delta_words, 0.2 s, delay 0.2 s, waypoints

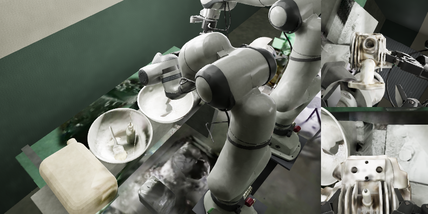R 241 822 1137, -15 93 -34, 56 37 75, 75. L 147 783 970, 62 35 71, -13 -84 53, 84. Camera 1070, 0 76 65, 100 0 0

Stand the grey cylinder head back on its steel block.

R right 70 up 5 away 69 tipaway 4 cw 1 tipright 5 close 40 L right 69 down 35 away 68 tipaway 3 ccw 7 tipright 1 open 1
